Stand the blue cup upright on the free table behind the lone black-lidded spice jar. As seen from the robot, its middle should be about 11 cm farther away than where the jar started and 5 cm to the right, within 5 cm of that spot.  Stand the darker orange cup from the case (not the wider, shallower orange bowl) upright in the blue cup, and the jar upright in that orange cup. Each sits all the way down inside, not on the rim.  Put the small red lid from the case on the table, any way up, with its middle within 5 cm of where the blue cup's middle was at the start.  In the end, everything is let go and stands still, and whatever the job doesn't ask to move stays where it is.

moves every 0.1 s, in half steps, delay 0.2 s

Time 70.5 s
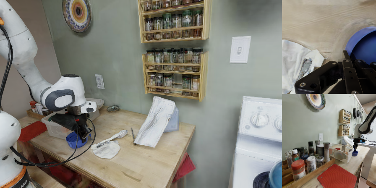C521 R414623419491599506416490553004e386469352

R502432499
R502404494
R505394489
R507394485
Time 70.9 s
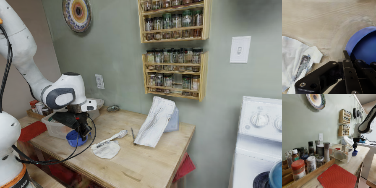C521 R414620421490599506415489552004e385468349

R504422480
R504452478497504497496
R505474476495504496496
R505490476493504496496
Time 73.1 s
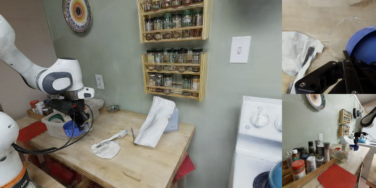C521 R415605419491599505416490553004e377469331

R535408558
R544428576
R550456584
R551480588
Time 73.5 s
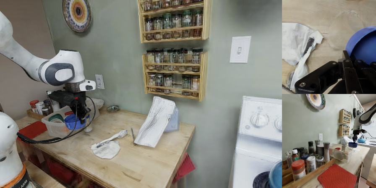C521 R417596424491599506415489552004e376469330

R539498566
R541506571495502503496
R544508576
R551504588
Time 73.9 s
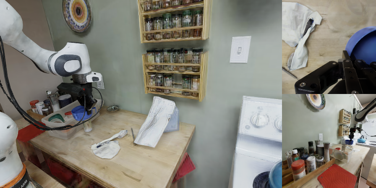C521 R423591434492599507415489552004e379468337

R541502571
R544504576
R545504578
R551500588
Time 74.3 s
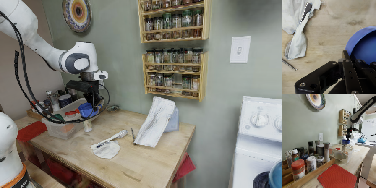C521 R429591444492599507416489553004e385468348

R540500568
R541512571
R545524574
R545526574
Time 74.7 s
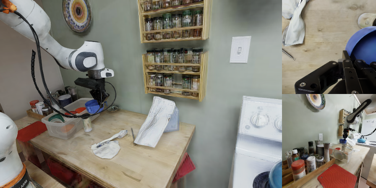C521 R435592454492599507416489553004e390470357

R539550566
R533570556
R526576545
R522586538
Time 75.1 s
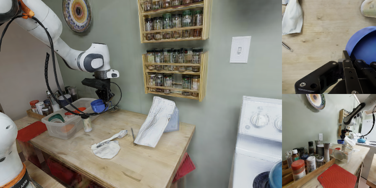C521 R440596462491599506416489553004e395473367

R516584530
R511578524
R508562521
R506550521
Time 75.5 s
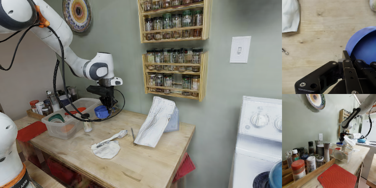C521 R442608465490599504416490554004e400477375

R504540520504498499496
R504532520506496500496
R502526520506496500496
R502524520506496500496
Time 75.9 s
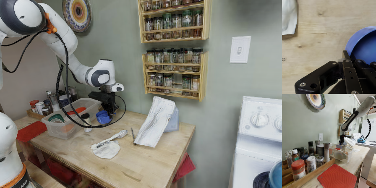C521 R442617465491600503417491555004e403480380

R502518520506498500496
R502518520506498500496
R502518520506498500496
R501518519506498500496
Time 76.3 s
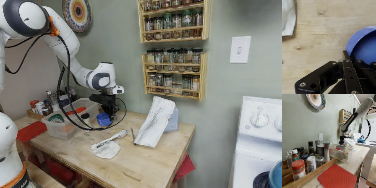C521 R442620465491600503417491554004e404481382

R501512519506498500496
R501508519506498500496
R502502520506498500496
R502500520506498500496
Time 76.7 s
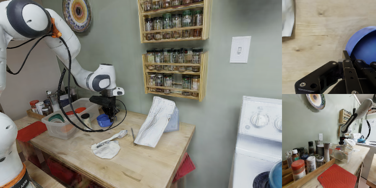C521 R442622465491600503417491554004e404482383

R501500519506498500496
R501502517506498500496
R500502515506498500496
R499502510
